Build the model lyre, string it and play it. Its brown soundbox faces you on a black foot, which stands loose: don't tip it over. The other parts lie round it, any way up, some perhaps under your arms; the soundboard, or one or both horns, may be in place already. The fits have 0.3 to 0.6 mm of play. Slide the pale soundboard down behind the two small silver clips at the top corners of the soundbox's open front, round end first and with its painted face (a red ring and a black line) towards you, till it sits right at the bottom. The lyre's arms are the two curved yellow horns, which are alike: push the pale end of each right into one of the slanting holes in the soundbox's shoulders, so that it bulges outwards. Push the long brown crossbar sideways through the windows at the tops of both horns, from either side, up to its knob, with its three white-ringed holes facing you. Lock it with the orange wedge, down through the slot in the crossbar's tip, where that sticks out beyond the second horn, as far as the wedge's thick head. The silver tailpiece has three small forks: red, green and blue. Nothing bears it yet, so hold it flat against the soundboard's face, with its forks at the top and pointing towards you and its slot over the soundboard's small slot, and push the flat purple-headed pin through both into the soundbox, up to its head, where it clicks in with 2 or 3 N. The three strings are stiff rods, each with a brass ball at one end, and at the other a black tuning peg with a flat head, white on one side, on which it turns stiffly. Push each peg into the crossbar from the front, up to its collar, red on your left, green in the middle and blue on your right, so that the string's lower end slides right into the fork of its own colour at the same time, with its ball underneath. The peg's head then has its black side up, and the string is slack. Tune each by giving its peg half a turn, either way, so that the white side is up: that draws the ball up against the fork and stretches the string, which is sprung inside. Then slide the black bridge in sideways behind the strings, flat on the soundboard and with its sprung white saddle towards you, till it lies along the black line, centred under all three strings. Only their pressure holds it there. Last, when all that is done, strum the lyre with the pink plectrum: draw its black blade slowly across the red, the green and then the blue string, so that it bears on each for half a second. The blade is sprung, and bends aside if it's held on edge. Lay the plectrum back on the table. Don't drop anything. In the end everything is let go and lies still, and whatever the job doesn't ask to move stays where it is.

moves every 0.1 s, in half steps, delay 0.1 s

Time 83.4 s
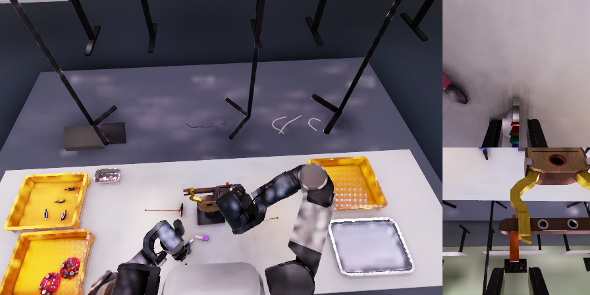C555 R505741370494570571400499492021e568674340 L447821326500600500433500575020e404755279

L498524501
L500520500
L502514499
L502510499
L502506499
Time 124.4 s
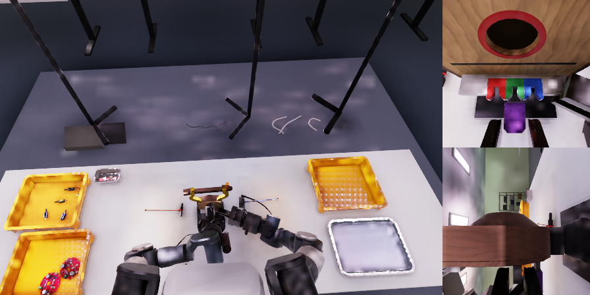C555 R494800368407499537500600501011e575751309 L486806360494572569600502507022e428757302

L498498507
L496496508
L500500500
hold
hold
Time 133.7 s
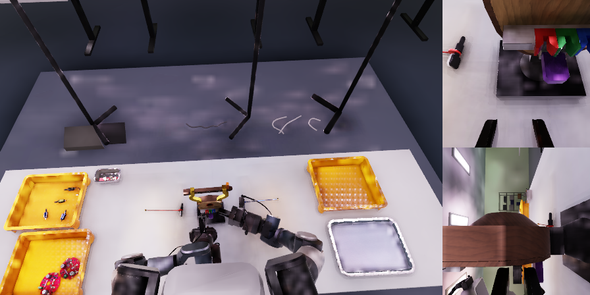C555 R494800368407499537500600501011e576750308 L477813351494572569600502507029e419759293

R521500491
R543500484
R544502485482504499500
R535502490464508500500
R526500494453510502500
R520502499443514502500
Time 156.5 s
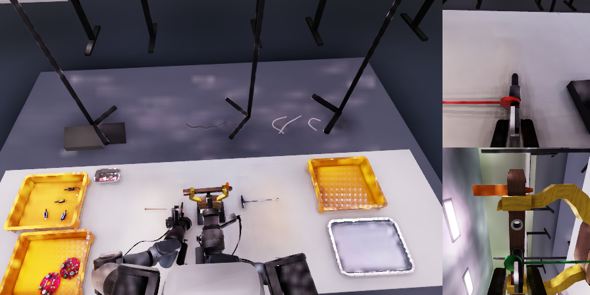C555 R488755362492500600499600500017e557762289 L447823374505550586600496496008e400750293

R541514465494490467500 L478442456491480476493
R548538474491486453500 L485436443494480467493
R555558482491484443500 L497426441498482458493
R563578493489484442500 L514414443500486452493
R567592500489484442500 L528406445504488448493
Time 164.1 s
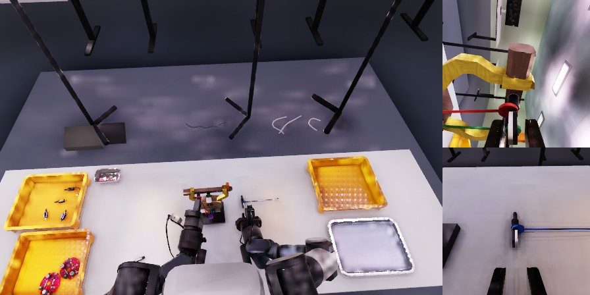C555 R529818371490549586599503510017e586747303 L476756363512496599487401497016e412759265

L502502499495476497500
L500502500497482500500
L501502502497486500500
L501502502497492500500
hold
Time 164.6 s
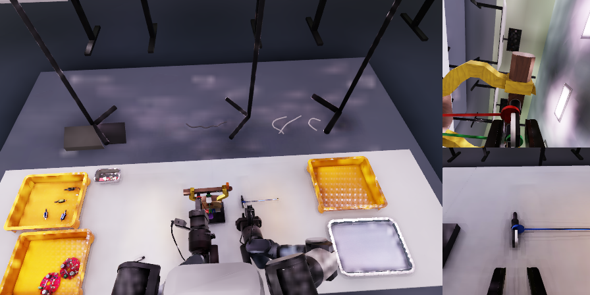C555 R529818371490549586599503510017e586747303 L475756363493499600486401498016e427763263

hold
hold
L502500499502502499500
L502498499502504499500
hold
Le489500509
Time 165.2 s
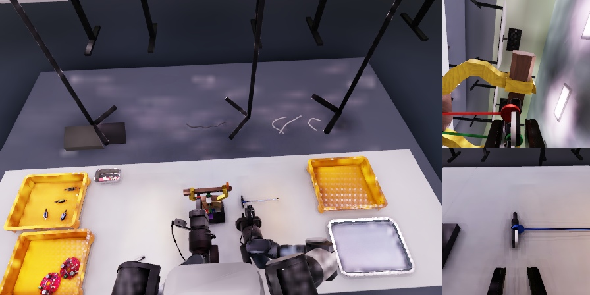C555 R529818371490549586599503510017e586747303 L476756363493499600485401498016e427763263

L502500499500502500483e491500507
L502498499502502499483
L500500500500500500493
L500500500500500500493
L500500500500500500493
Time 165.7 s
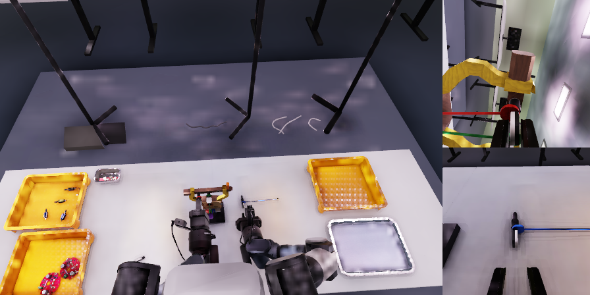C555 R529818371490549586599503510017e586747303 L476756363494499600485401498008e426763264

L500500500500500516493
L500500500500500528493
L498500501498500545493
L500500503496500562493
L500500503496498575493
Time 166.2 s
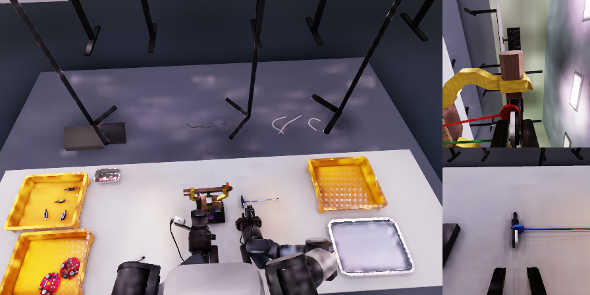C555 R529818371490549586599503510017e586747303 L476756363494499600514401500008e425763265

L500500503495498586493e489500524
L500500503495498591493e487500526
L500498503495500591493
L500498503495500591493
L501498502494498589493
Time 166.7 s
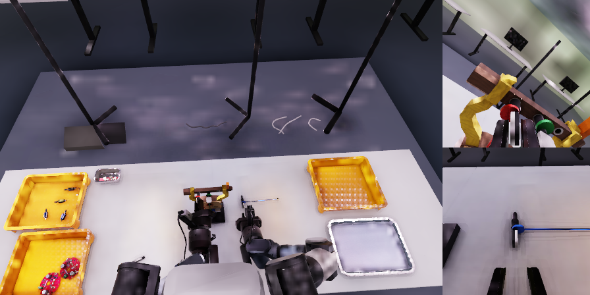C555 R529818371490549586599503510017e586747303 L476756363494499600583445504008e423763269

L501500502494498589493
L500500500494500589493
L500500500495500591493
L500498500495500591493
L500500500495498591493
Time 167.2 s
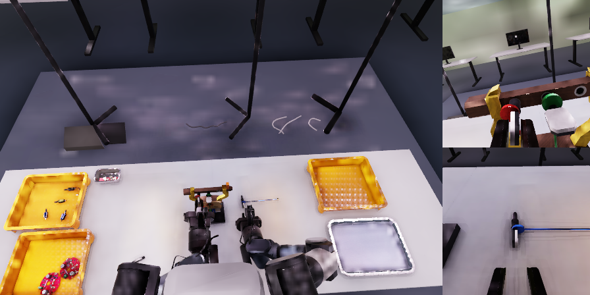C555 R529818371490549586599503510017e586747303 L475756363494499600595530506008e421763272

L500500500494498589493
L500498500495500591493
L500498500495500591493e498500501
L500500500495498578493e503500498
L500500500497498564493
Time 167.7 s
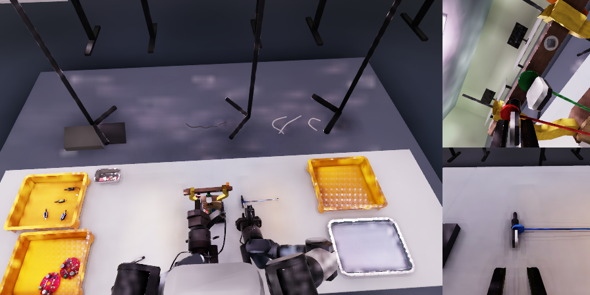C555 R529818371490549586599503510017e586747303 L475756363494499600538592503008e420762275

L500500500498500545493
L500500500498500532493
L500500500498500517493
hold
L501500502500500500514
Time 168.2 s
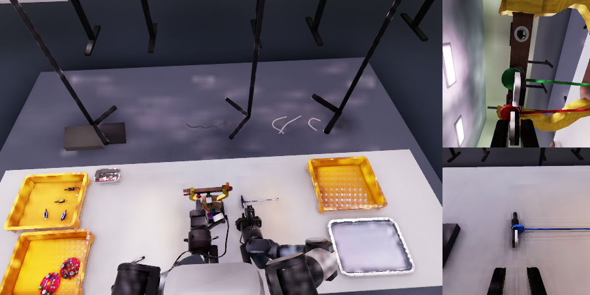C555 R529818371490549586599503510017e586747303 L476756363494499600507600501008e419762275

L501500502500500500510
L500500500500500500506
hold
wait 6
R497506512
R494514528
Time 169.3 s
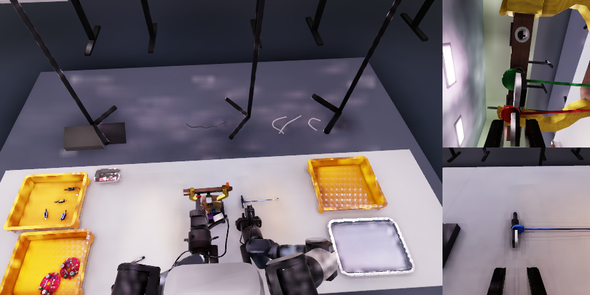C555 R529819372489549586599503510017e585748303 L476756363494499600507600501017e419762275

R494520541
R493524546
R494520541
R496516534
R499514524
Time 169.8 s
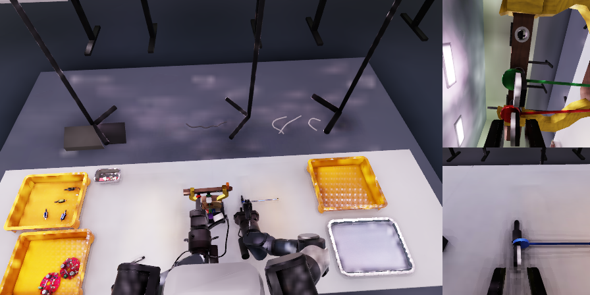C555 R527824381489549586599503510017e579749307 L476756363494499600507600501017e419762275

R498510517
R497506512
R499504511
R499502506
hold
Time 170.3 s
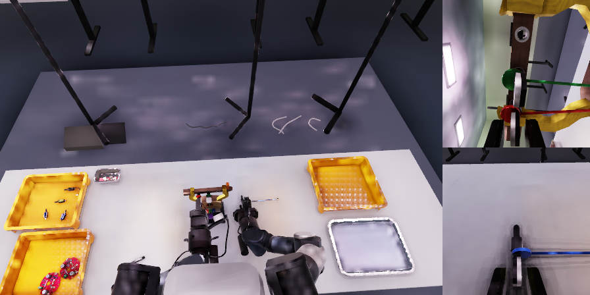C555 R527826385490550586599503510017e576750309 L476756363494499600507600501017e419762275

R500498500500500500483
R500498500500500500483
R500500500500500500493
R503500500500502500493
R503500500500502500493
hold
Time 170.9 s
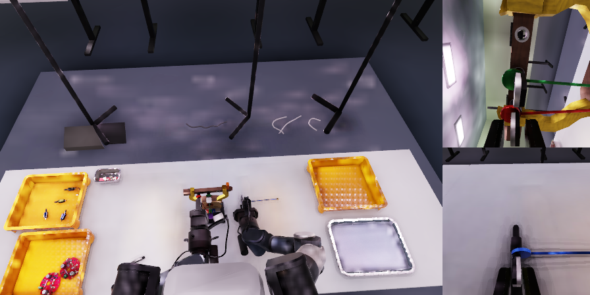C555 R527826385490549586599503510008e576750309 L476756363494499600507600501017e419762275

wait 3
L488500482
L474500464
L450516453
L430532451
L413546449
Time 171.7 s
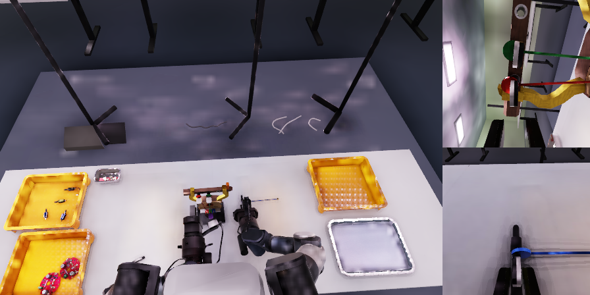C555 R527826385490549586599503510008e576750309 L468758356494499600508600502017e411759270

L405550451
L402554450486498498500
L400556449473496498500
L399552450464494493500e429420456
L399552450457492491500e431410465
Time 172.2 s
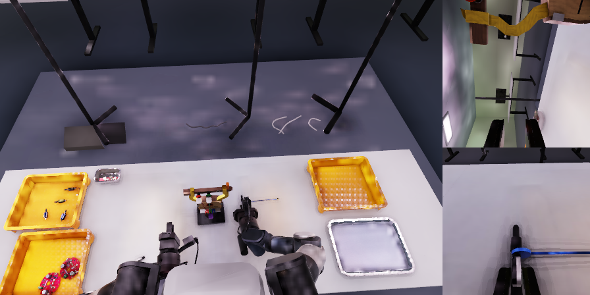C555 R527826385490549586599503510008e576750309 L442772343493512599511599488017e390742261

L400552449451492490500
L403552452448494490500
L411546456448494490500
L418542458448492490500
L422540460450492489500
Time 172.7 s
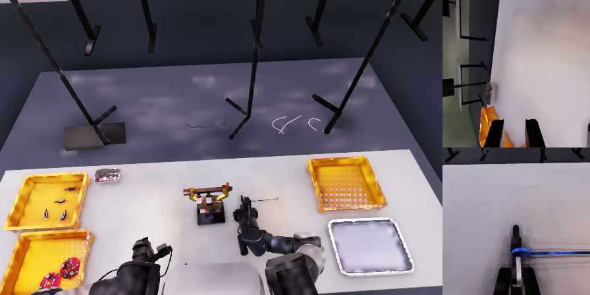C555 R527826385490549586599503510008e576750309 L417787329489558581523581446017e373714262

L423540461448494490500
L424542463446494490500
L425540467446494490500
L437534476454494491505
L449528484461494493505
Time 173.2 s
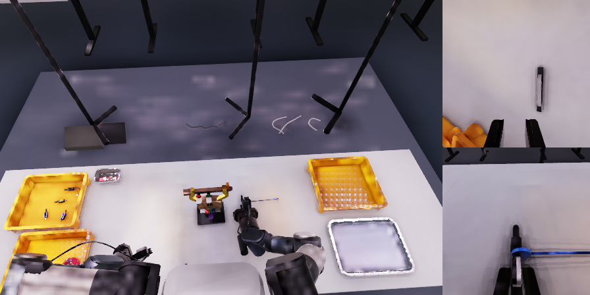C555 R527826385490549586599503510008e576750309 L397799317493591541536541416018e370687279

L466524489469496494500
L475518497477496493500
L482518497477496493500
L484516500479494493500
L490520500479494493500
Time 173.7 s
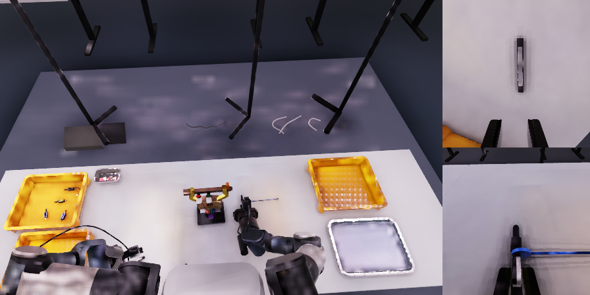C555 R527826385490549586599503510008e576750309 L389806313498599513540513409021e370685281

L490524497478496495500
L498528504486496496500
L501530507
L502518503
L501504502
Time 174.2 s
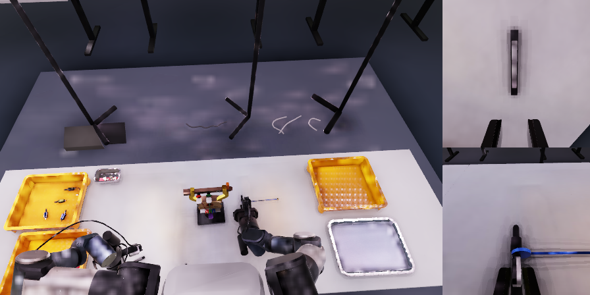C555 R527826385490549586599503510008e576750309 L387812312501600500543500410021e369694281

hold
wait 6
R500478500
R500456500500500503493
R496438488499500524493
R490428475498500542493
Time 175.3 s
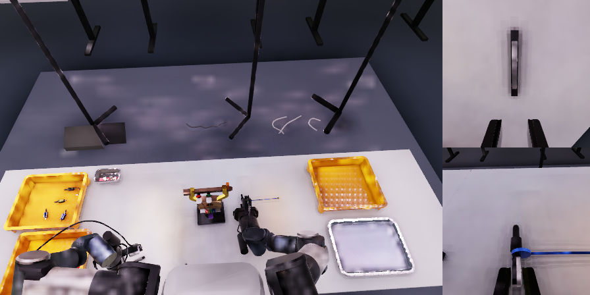C555 R527820384488550586599508509008e580747308 L387812312501600500543500410021e369694281

R487420454495500545493
R481412444496500544493
R475406436496500544493
R474404432496500544493
R469400432496500544493
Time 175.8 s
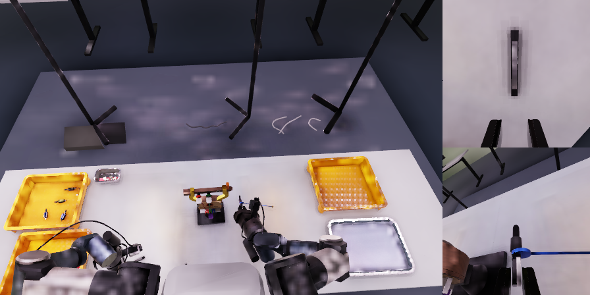C555 R521797371469544585588548507008e596740301 L387812312501600500543500410021e369694281

R466402432496500544493
R460402434498500545493e523494449
R458404434496500547493e515502445
R451406442495500555493
R443408448495500561493
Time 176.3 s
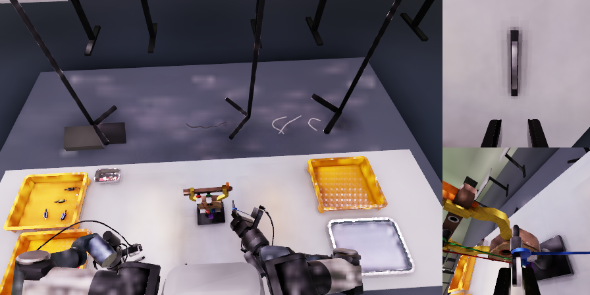C555 R511771354453529584559581505008e602737289 L387812312501600500543500410021e369694281

R447426468495500561493
R450442486494500563493
R461466508495500558493
R468482521495500555493
R483494527498502542493
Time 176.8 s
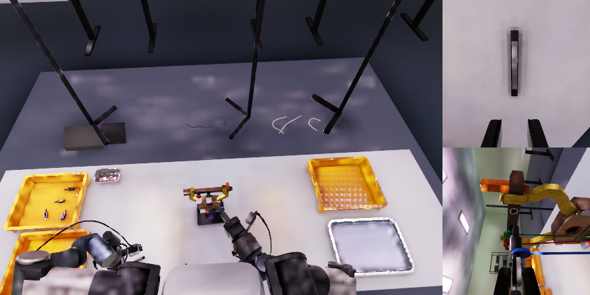C555 R498756350444503583504600499008e597744282 L387812312501600500543500410021e369694281

R492500525500502528493
R494500528501500514493
R494498531
R498496520
R498496507
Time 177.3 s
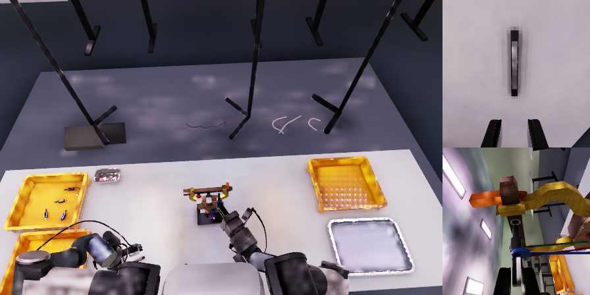C555 R497756357445494583486599498008e592748283 L387812312501600500543500410021e369694281

hold
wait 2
R498500501
R497500502501498502493
R498500504501496502493
hold
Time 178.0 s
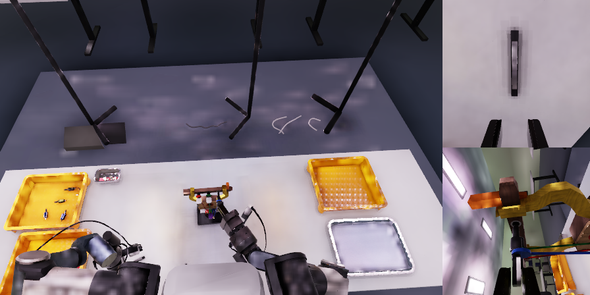C555 R496755357444493583485599498008e592748284 L387812312501600500543500410021e369694281

R500500503
R498500504
R499500506
R499500506
R500502503
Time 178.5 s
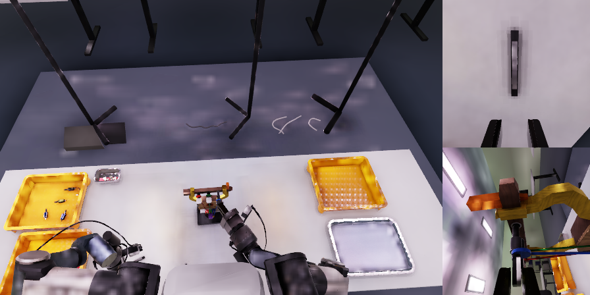C555 R496755359444493582485599499008e592748285 L387812312501600500543500410021e369694281

R500502503
R498500504
R499498506
R499500506
R499500506
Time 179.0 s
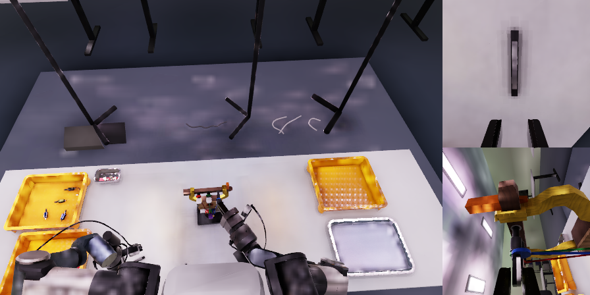C555 R496756360444493582485599499008e592748285 L387812312501600500543500410021e369694281

R499500506
R499500506
R498500504
R498500504
R499500506
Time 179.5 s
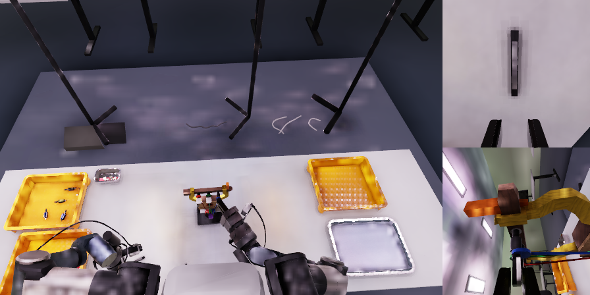C555 R496756361444493582485599499008e592748286 L387812312501600500543500410021e369694281

R499500506
R499500506
R499500506
R498500504
R498500504
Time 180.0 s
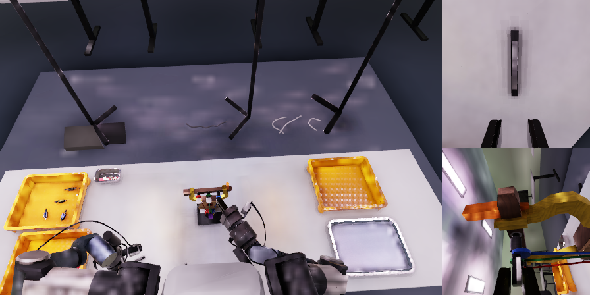C555 R496756362444493582485599499008e591748287 L387812312501600500543500410021e369694281

R499500506
R499500506
R499500506
R498500504
R500500503
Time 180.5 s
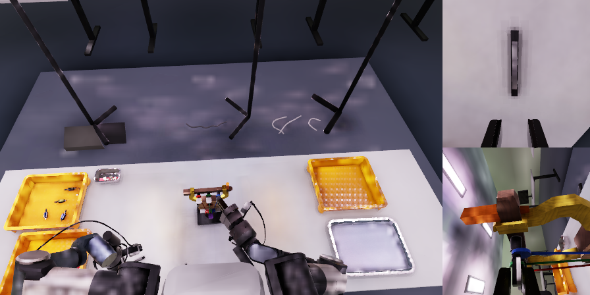C555 R496756363444493582485599499008e591748288 L387812312501600500543500410021e369694281

R501500504
R500500503
R500500503
hold
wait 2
R500500500502500499514
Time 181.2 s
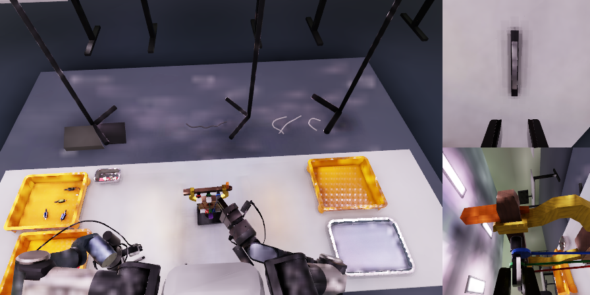C555 R495755364444493582485599499008e591748288 L387812312501600500543500410021e369694281

R500500500502500499509
R500500500500500500505
hold
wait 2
R500500500500508500500
R501500502497518500500
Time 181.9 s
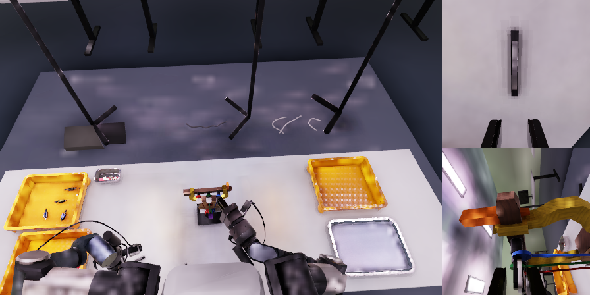C555 R496755364445492583486599500017e590749288 L387812312501600500543500410021e369694281

R500504500493530501500
R500502500492536503500
R498502497492538503500
R499504498493540501500
R499502498494532502500
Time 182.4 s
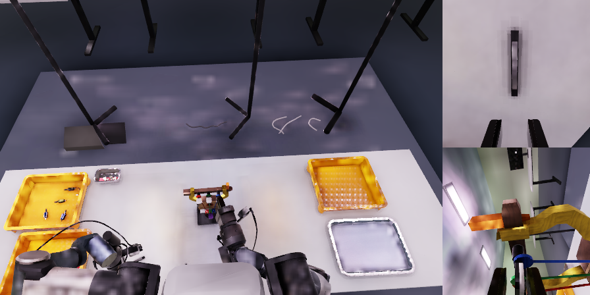C555 R496755365472496596486599500017e575758281 L387812312501600500543500410021e369694281

R499502498494524502500
R500504500496518501500
R499504498497514500500
R499504498499508498500
R499502498e498500507
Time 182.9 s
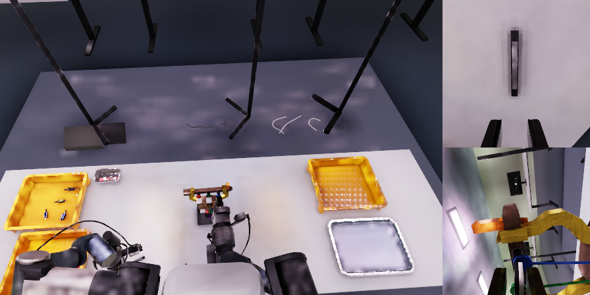C555 R496755365491499600485599499017e562763277 L387812312501600500543500410021e369694281

Re503500508
hold
hold
hold
R499502496
R501502494501498502500
